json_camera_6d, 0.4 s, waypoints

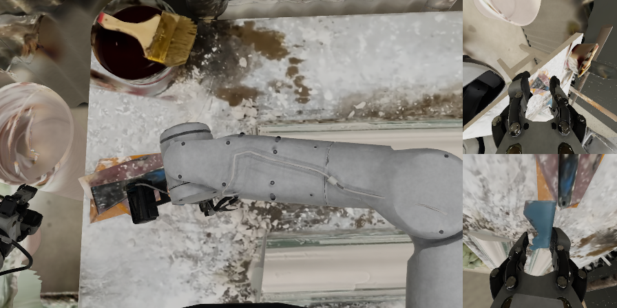R -52 57 1024, 0 19 98, -25 -95 18, 44. L -356 84 996, 16 -46 87, 21 -85 -49, 37. Camera 1086, 0 -20 -98
{"right": {"position": [-0.052, 0.057, 1.024], "rotation": [-0.968, 0.246, -0.046, -0.250, -0.951, 0.183], "gripper": 0.044}, "left": {"position": [-0.356, 0.084, 0.996], "rotation": [-0.965, -0.258, 0.041, 0.206, -0.848, -0.489], "gripper": 0.037}}

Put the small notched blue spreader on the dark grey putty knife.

{"right": {"position": [-0.133, 0.054, 1.029], "rotation": [-0.959, 0.279, -0.056, -0.284, -0.941, 0.183], "gripper": 0.034}, "left": {"position": [-0.356, 0.084, 0.996], "rotation": [-0.965, -0.259, 0.042, 0.206, -0.847, -0.489], "gripper": 0.038}}
